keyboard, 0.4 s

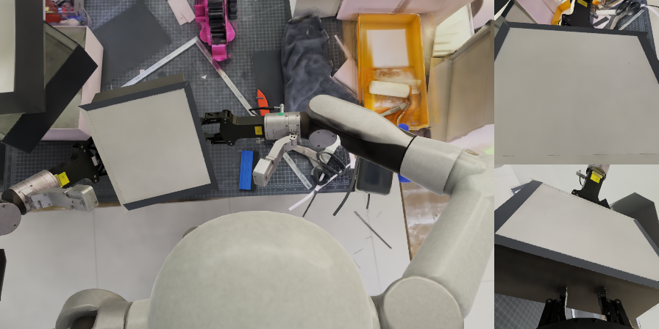R -94 908 247, -99 14 -1, -13 -88 46, 41. L -307 915 197, 58 59 57, 21 57 -79, 0. Camera 1062, 0 98 18, 100 0 0

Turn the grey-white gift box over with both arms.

R> d3 r8 w3 i14 q3 j5 x1 L> d2 r9 w7 e1
